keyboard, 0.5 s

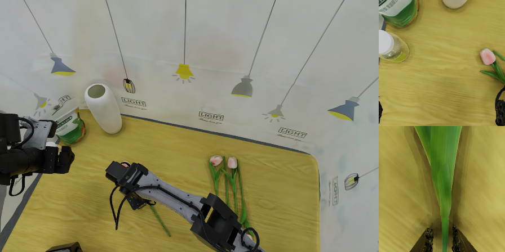R -135 882 202, 0 100 2, 81 -1 59, 19. L -356 625 257, 3 89 46, 100 -1 -6, 94. Camera 895, 2 87 50, 100 -2 0

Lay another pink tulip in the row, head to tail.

R> a1 x15
